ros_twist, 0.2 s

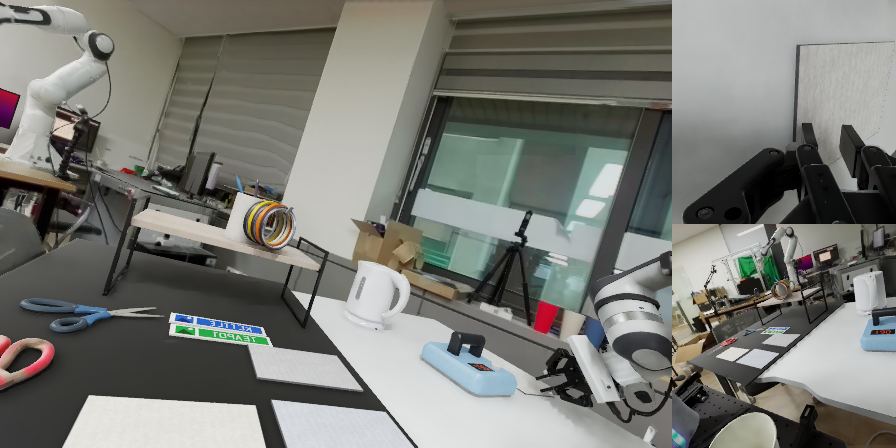R 506 -562 31, 72 -5 -69, 69 -4 72, 25. Camera 50 397 264, 88 -47 0, -44 -84 30

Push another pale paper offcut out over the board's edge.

twist: {linear: {x: 0.000, y: 0.000, z: 0.000}, angular: {x: 0.00, y: 0.00, z: 0.00}}
gripper: {position: 0.025}
